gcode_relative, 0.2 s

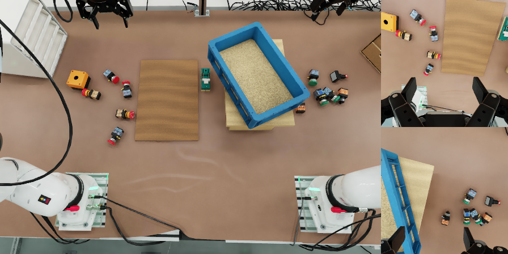R 557 -413 406, -4 -1 -100, 23 -97 0, 89. L 489 295 445, -8 3 -100, 8 -100 -4, 89. Camera -44 33 1036, 31 2 -95, 0 -100 -2

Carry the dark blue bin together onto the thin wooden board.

T1 G91 G1 X-8.3 Y17.7 Z-5.0 A0.0 B-0.5 C2.5 S89.2
T2 G91 G1 X-11.4 Y-54.7 Z-4.1 A0.1 B-1.0 C4.1 S88.6
